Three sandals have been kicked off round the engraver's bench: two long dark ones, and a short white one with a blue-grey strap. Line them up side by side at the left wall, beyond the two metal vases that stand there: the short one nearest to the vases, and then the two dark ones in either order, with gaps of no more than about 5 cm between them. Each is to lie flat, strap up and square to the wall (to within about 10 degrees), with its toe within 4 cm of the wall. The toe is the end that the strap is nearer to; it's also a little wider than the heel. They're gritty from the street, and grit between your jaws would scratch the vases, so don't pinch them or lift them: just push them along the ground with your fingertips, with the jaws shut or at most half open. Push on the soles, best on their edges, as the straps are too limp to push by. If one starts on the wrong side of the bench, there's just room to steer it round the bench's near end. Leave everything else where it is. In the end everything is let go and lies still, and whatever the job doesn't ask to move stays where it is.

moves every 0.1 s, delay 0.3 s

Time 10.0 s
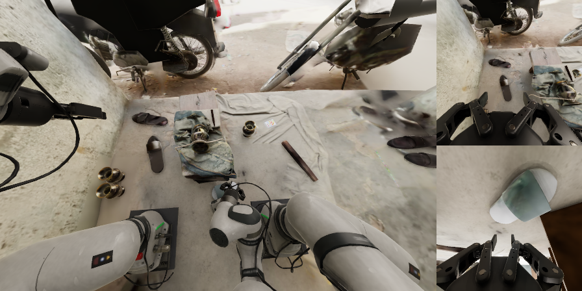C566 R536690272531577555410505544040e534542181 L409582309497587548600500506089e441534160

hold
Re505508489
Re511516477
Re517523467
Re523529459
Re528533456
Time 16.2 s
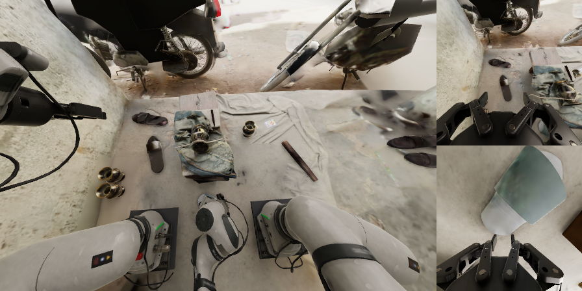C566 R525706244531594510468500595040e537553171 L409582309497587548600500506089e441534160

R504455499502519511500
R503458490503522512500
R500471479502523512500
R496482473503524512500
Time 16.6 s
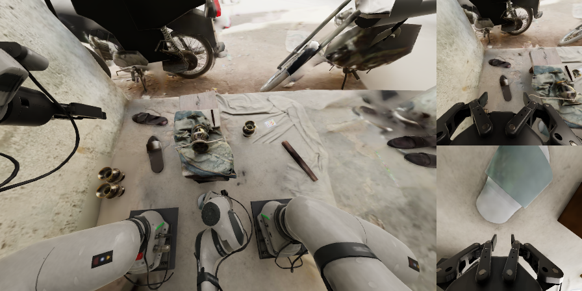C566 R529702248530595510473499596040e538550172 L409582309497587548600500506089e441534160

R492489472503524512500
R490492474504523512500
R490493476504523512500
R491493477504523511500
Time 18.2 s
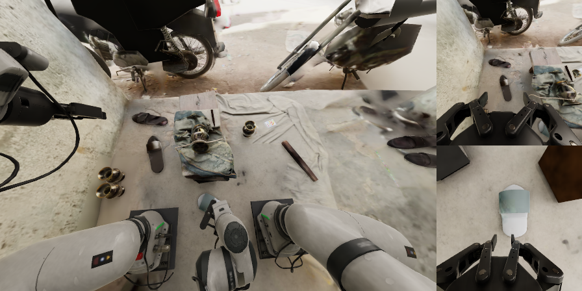C566 R513694229493600504544500590040e553536174 L409582309497587548600500506089e441534160

R504509507501503499500
R505506506501503499500
R505504506
R505503505e490499506
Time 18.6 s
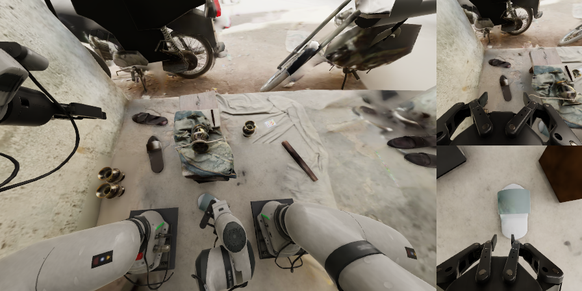C566 R513697229493600505545499589040e552539171 L409582309497587548600500506089e441534160

R505503504e490499506
R504503504
R504502505
R504502505
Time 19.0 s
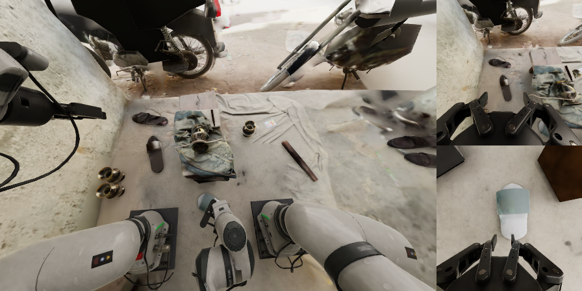C566 R513698230493600505546499589040e551540171 L409582309497587548600500506089e441534160

R504502505
R505502505
R505501505
R505501506
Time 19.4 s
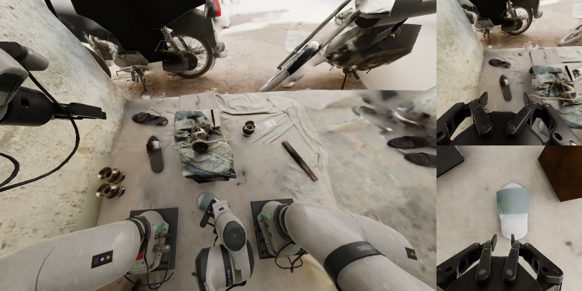C566 R513698229493600505546499589040e551540171 L409582309497587548600500506089e441534160

R505501506
R505501506
R505501506
R505501506
R504501505
R502500504
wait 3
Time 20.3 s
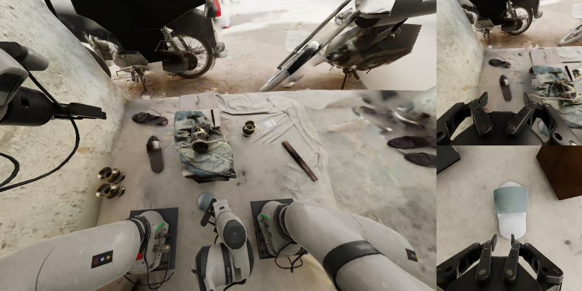C566 R514699231494600505547498588040e549540171 L409582309497587548600500506089e441534160

hold
hold
hold
hold
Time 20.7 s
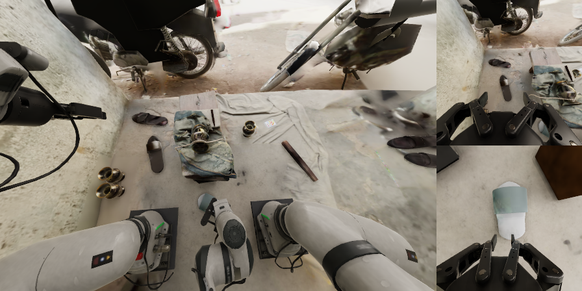C566 R514699231494600505547498588040e549540172 L409582309497587548600500506089e441534160

hold
hold
R515497500499496499500
R529496502499493499500
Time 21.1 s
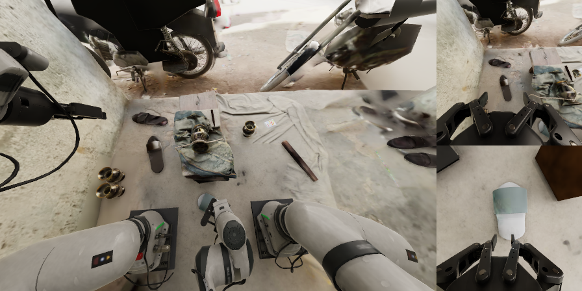C566 R514699231494600506546497589040e549540172 L409582309497587548600500506089e441534160

R543495503499490499500
R551494503498488499500
R541510500498491499500
R528526498498494500500
R514526499499496500500e499533477
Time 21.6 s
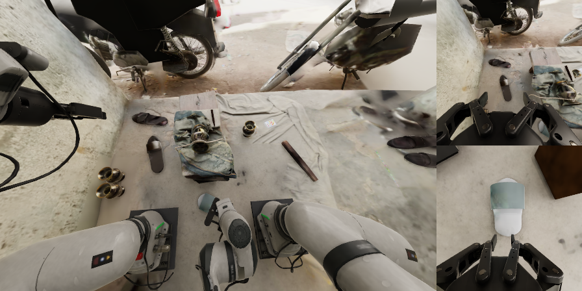C566 R519698233494600506541497591040e550540171 L409582309497587548600500506089e441534160

R503523506501497500500e495533480
R495519509
R484515510
R478512512
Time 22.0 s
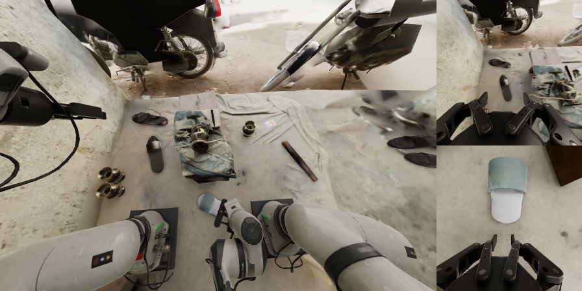C566 R529702231495600504536498593040e553543168 L409582309497587548600500506089e441534160

R472509513
R468507515
R467505514499500501500
R468505513499502501500
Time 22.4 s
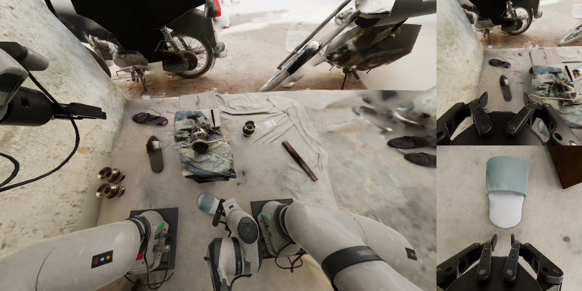C566 R526705232495600505536497593040e550547166 L409582309497587548600500506089e441534160

R463505513500503502500
R457505514501504503500
R452506517502504503500
R449506519503504504500e479520502
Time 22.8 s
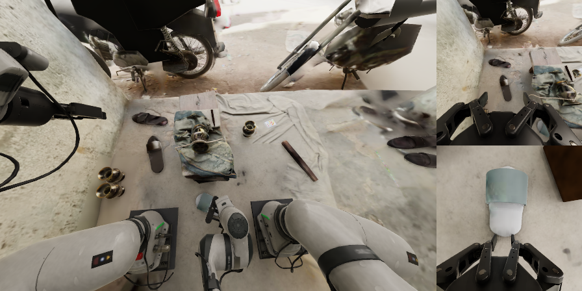C566 R517706235494600505536498593040e545549168 L409582309497587548600500506089e441534160

R449506521503505504500
R449507521504505504500
R452506521504504504500
R457506519504503504500
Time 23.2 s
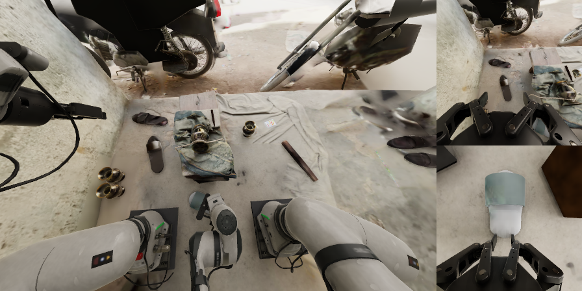C566 R505706237491599505539499592040e540551170 L409582309497587548600500506089e441534160

R464506517504503504500
R472506514504502503500
R477506513505502504500
R480506512505502505500
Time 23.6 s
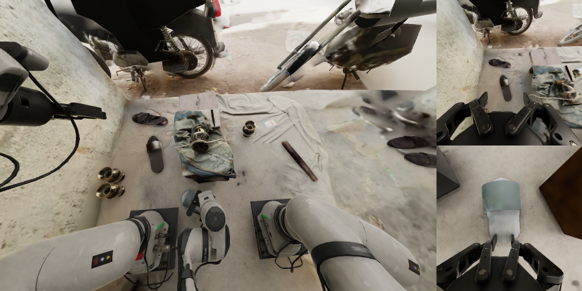C566 R492706242486599507543499590040e534553173 L409582309497587548600500506089e441534160

R481506511505502506500
R482506511505502507500
R484506510505500506500
R485507509506499506500
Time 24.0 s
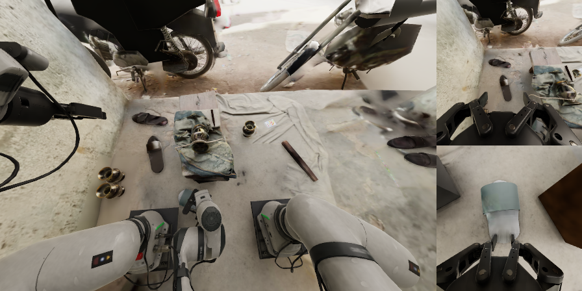C566 R487706244483598510546499589040e533556172 L409582309497587548600500506089e441534160

R484507509506499506500
R484507509506499506500
R486507508505498505500
R487507507504497504500
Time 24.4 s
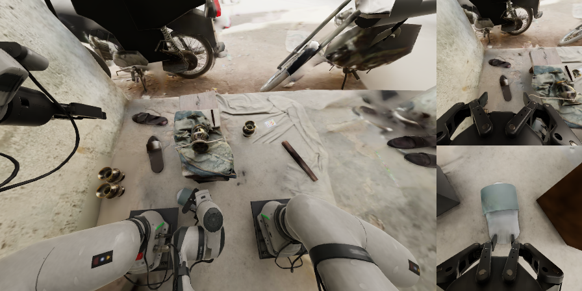C566 R484707245479597513548499588040e533558171 L409582309497587548600500506089e441534160

R489506506504497503500
R489506506503497502500
R490506506503498502500
R490506505502498502500
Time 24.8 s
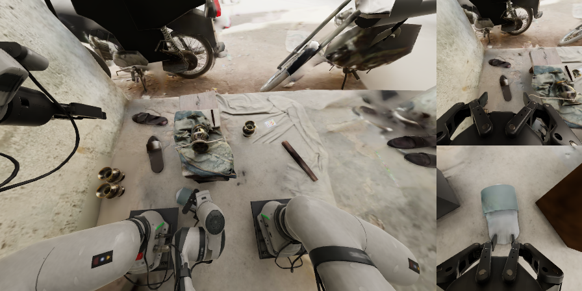C566 R483707246475596515549499587040e534561169 L409582309497587548600500506089e441534160

R491505505502498502500
R491505505502498502500
R496496502502498501500
R502487499502498501500
R517487497501492499500
R529489495499487497500
R536491494497485496500
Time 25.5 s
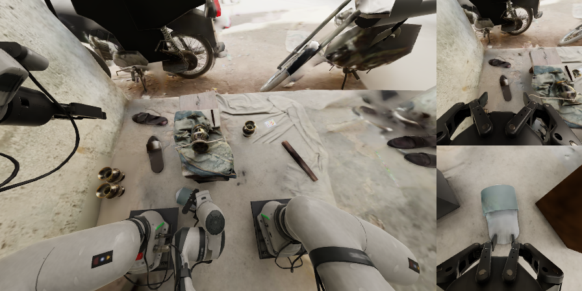C566 R483707246475596516549498587040e534561168 L409582309497587548600500506089e441534160

R531498497495482494500
R522502500495481494500
R514504502495483494500
R504505501497488497500
